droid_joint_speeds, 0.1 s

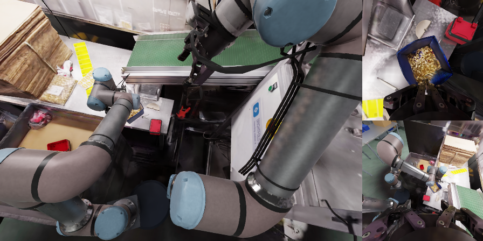R joints 66 -93 45 -35 -64 70, 380 -119 639, 9 43 -90, 99 -9 6, 88. L joints 73 -69 97 -118 -91 -110, 609 178 107, -1 0 -100, -100 -7 1, 4. Camera 80 2 980, 38 -21 -90, -24 -96 12

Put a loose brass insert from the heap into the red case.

[0.00, 0.00, 0.00, 0.00, 0.00, 0.00, 0.00, 0.22, -0.25, 0.01, 0.24, 0.00, 0.22, 1.00]
